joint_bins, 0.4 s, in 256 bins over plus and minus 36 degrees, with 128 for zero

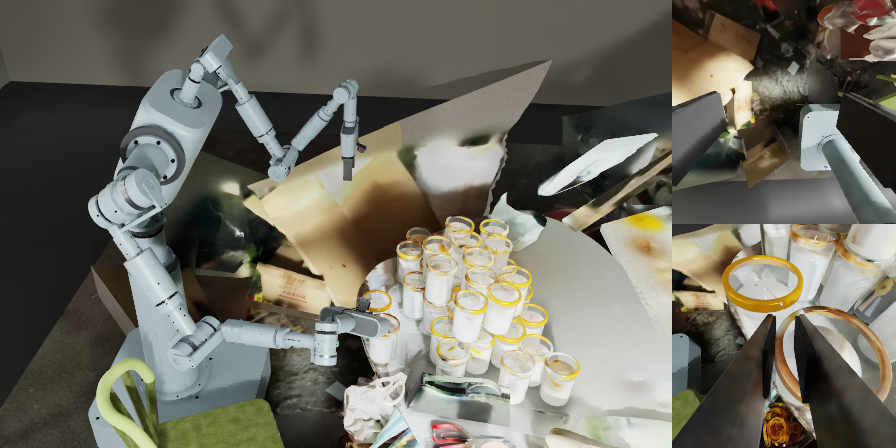R joints 152 -75 -72 -71 58 100 -81, 581 -301 119, 32 75 -58, 94 -34 7, 14. L joints -147 -90 101 -114 -11 141 -17, 457 401 161, 0 -3 -100, -2 -100 3, 88. Camera 615 -1624 1325, -8 82 -56, 100 10 0

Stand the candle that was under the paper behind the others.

130 129 127 130 129 129 126 87 128 128 128 128 128 128 128 254
